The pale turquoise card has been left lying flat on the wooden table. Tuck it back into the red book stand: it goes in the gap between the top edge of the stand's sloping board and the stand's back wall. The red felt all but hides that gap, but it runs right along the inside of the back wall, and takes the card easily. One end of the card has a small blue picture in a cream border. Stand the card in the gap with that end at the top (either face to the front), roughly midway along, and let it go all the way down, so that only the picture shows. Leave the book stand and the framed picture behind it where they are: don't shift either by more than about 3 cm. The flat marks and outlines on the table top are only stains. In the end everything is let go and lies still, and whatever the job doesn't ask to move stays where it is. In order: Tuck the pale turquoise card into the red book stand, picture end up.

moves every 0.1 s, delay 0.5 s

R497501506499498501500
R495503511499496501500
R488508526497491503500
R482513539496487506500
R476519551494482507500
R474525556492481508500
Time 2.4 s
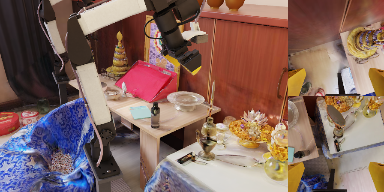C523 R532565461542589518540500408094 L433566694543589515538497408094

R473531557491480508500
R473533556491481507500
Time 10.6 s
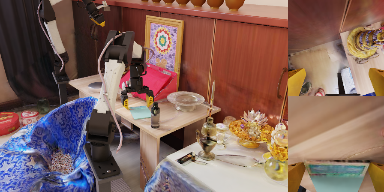C523 R491638544503599488597500525089 L433566694543589515538497408094

R500502498499500500493
R500502498
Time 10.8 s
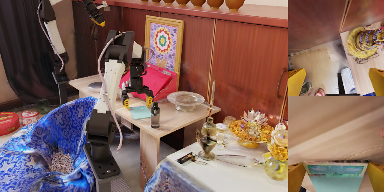C523 R491638544503599488597500525087 L433566694543589515538497408094

R500495498
R500488499
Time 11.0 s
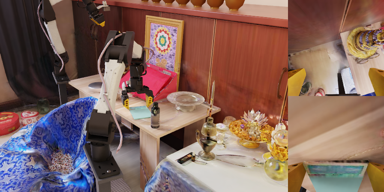C523 R491638544503599488597500525087 L433566694543589515538497408094

R501468503503500497490
R502447506507501494490
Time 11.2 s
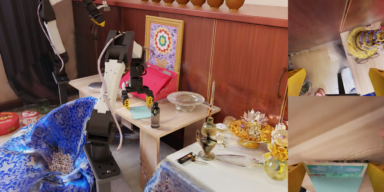C523 R491638544503599488597500525087 L433566694543589515538497408094

R505425517518503487490
R507406527529505480490
R508394534536507476490
R509394534539509475490
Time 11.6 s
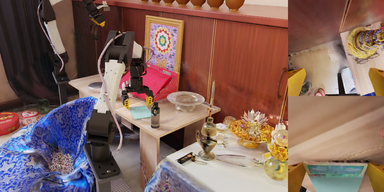C523 R491638544503599487597500525087 L433566694543589515538497408094

R512407531537512476490
R513418529536515478490
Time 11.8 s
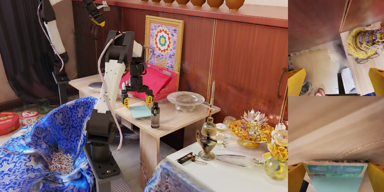C523 R491636543504599484597500524087 L433566694543589515538497408094

R514425530536517480490
R514426531537518481490
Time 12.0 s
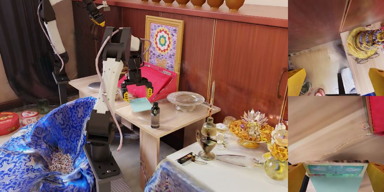C523 R491625548513599498597488523087 L433566694543589515538497408094

R515428532539519483490
R516430531540520485490
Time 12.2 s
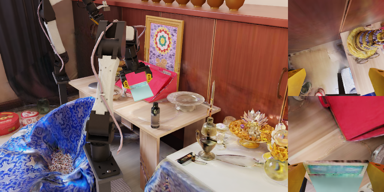C523 R492614554522597514595476518087 L433566694543589515538497408094

R517437530541521488490
R517447531541521491490
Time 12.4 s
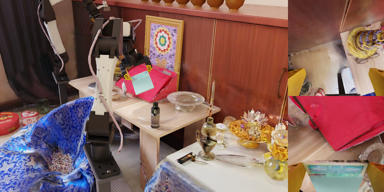C523 R494603564536587534592461503087 L433566694543589515538497408094

R516465531538520494490
R515484530534519497490
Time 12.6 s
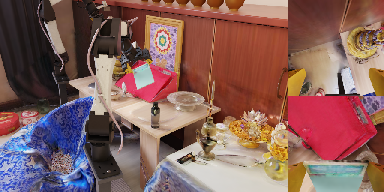C523 R495596573546575548588454488087 L433566694543589515538497408094

R514493526530518499490
R512488523530516500490
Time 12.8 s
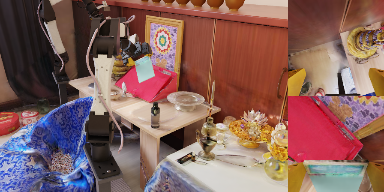C523 R497590580553563557584452475087 L433566694543589515538497408094

R511477519530514501490
R509471515529512501490
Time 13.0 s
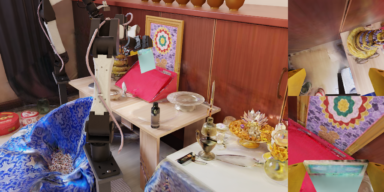C523 R500578590563538567577460451087 L433566694543589515538497408094

R507471512524510502490
R506476511519508502490
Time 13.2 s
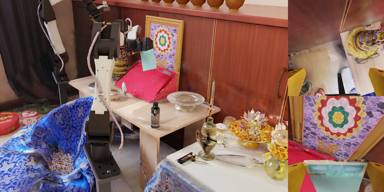C523 R502580597569526567572468438087 L433566694543589515538497408094

R504476508514505501490
R502474504512503501490
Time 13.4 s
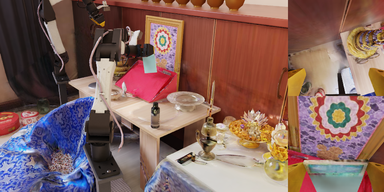C523 R504584602574517565567476430087 L433566694543589515538497408094

R500470500510502500490
R500470498508502500490
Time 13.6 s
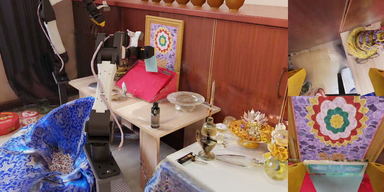C523 R506584606577508563563486424087 L433566694543589515538497408094

R500470497507502500490
R500470497507502500490
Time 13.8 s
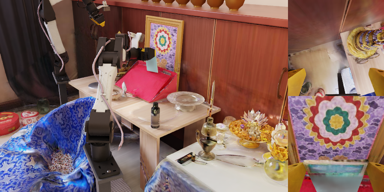C523 R507586608579505561561491421087 L433566694543589515538497408094

R500470497507502500490
R499471497507502500490
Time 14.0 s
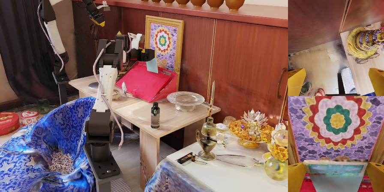C523 R508586610580504560560493420087 L433566694543589515538497408094

R499475497506501500490
R498482497504500501490
